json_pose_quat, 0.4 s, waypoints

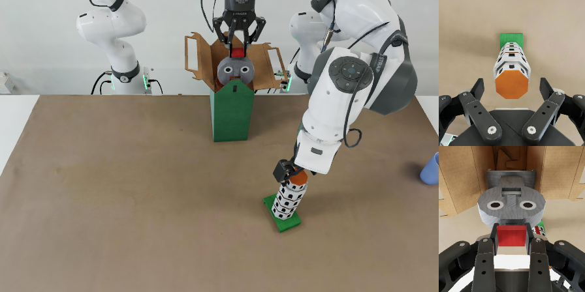R 371 42 374, 24 1 -97, -3 100 0, 35. L 682 188 228, 0 -1 -100, 36 -93 1, 86. Camera 1045 -31 878, -58 3 -81, 2 100 2
{"right": {"position": [0.371, 0.042, 0.374], "rotation": [0.122, -0.014, 0.992, 0.004], "gripper": 0.035}, "left": {"position": [0.682, 0.188, 0.228], "rotation": [0.004, 0.983, 0.183, -0.003], "gripper": 0.086}}

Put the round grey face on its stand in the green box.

{"right": {"position": [0.368, 0.032, 0.259], "rotation": [0.131, -0.007, 0.991, -0.003], "gripper": 0.000}, "left": {"position": [0.682, 0.187, 0.228], "gripper": 0.087}}
